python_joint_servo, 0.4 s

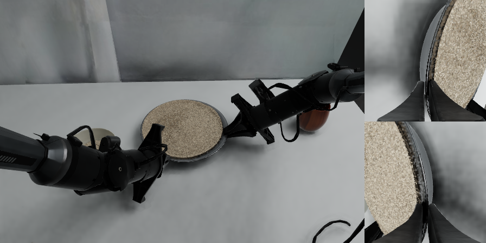R joints 1 134 -89 60 58 -28, 454 -124 42, 11 75 -65, -13 -64 -76, 7. L joints -41 112 -49 -40 -18 -61, 367 42 43, 68 -33 -66, 60 -28 75, 4. Camera 12 -18 494, 73 2 -69, 1 -100 -2
right.servo_j([0.020, 2.340, -1.551, 1.055, 1.013, -0.492])
right.gripper.move(0.007)
left.servo_j([-0.711, 1.963, -0.847, -0.695, -0.320, -1.058])
left.gripper.move(0.004)

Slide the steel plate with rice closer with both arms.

right.servo_j([0.018, 2.339, -1.545, 1.067, 0.998, -0.496])
right.gripper.move(0.000)
left.servo_j([-0.713, 1.968, -0.851, -0.712, -0.326, -1.048])
left.gripper.move(0.000)
